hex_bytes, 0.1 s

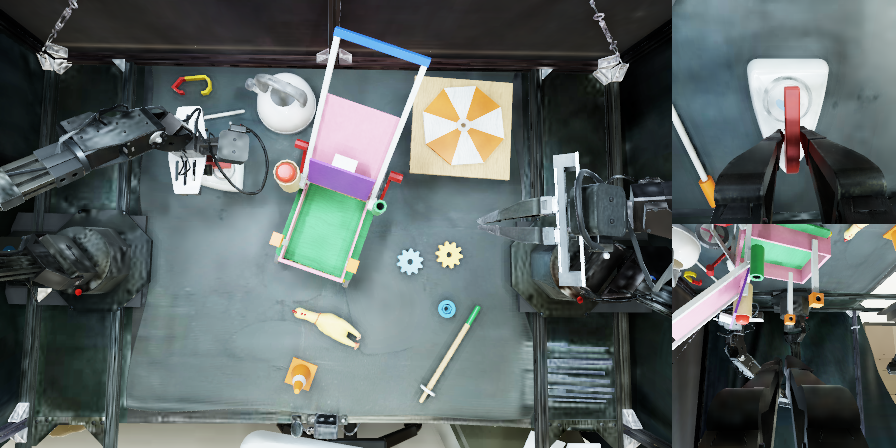R 201 519 43, -85 52 0, 1 1 -100, 0. L -234 787 180, 15 99 -2, -1 -2 -100, 10. Camera 855, 2 100 8, 100 -2 0

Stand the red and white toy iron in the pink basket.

8097FF7FF805807801FFF81A7F67C981781A811FFF
